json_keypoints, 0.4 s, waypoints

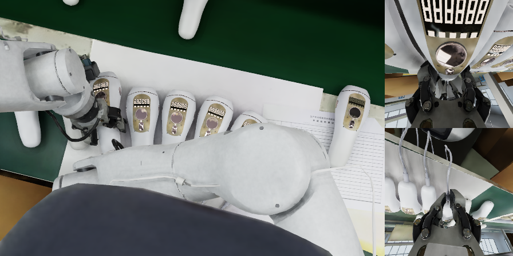R 188 162 58, 12 5 -99, -41 91 0, 9. L 287 202 49, -16 -28 -95, 44 -88 19, 54. Camera 190 -10 974, 16 4 -99, 24 -97 0
{"right": {"points": [173.3, 155.7, 177.1, 193.5, 148.5, 58.1, 181.7, 175.0, 58.1]}, "left": {"points": [305.8, 235.0, 162.6, 303.0, 168.8, 55.8, 270.5, 234.3, 42.0]}}

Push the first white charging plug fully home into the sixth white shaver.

{"right": {"points": [180.7, 156.8, 179.2, 199.0, 154.1, 60.2, 191.0, 172.4, 60.3]}, "left": {"points": [305.7, 235.0, 162.6, 299.9, 174.9, 54.6, 273.6, 228.2, 43.3]}}
